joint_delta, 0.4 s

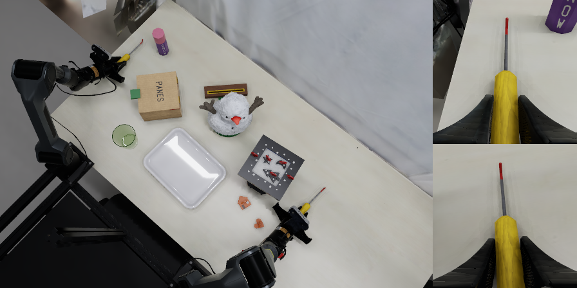R joints -22 122 -39 -18 -43 4, 416 -421 22, 81 -10 -58, -12 -99 0, 22. L joints 35 124 -42 44 -44 -14, 397 464 18, 81 2 -58, 2 -100 0, 22. Camera 170 -243 1273, 18 16 -97, 67 -74 0

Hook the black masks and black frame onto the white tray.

R504507500501491496478 L498501497505501497478
